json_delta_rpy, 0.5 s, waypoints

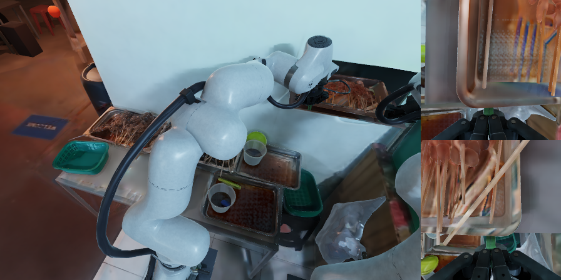R 658 -408 470, 47 27 -84, 2 -95 -30, 0. L 666 -124 461, 31 -22 -92, 4 -97 25, 0. Camera -154 82 1055, 63 19 -75, 29 -96 0

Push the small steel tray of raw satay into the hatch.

{"right": {"position": {"x": 1.0, "y": -1.3, "z": 13.3}, "rotation": {"roll": 0.5, "pitch": 0.2, "yaw": 0.2}, "grip": 0.44}, "left": {"position": {"x": -0.3, "y": -8.9, "z": 16.9}, "rotation": {"roll": -0.8, "pitch": 0.0, "yaw": -1.8}, "grip": 0.44}}
